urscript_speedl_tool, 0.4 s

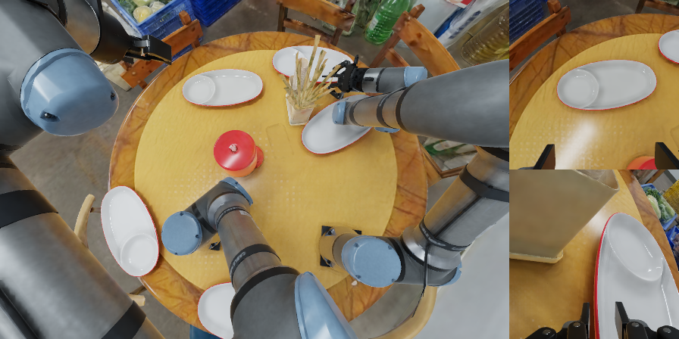R 246 707 539, -64 59 49, 11 -57 82, 26. L -251 354 341, 7 88 47, 99 -2 -11, 87. Camera 767, -6 97 23, 100 6 0

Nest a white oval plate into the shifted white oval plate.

speedl(in_tool([-0.172, 0.063, -0.202, 0.67, -0.13, 0.43]), a=5) # right
rq_move(176) # right
speedl(in_tool([0.000, 0.000, 0.000, 0.00, 0.00, 0.00]), a=5) # left
rq_move(1) # left
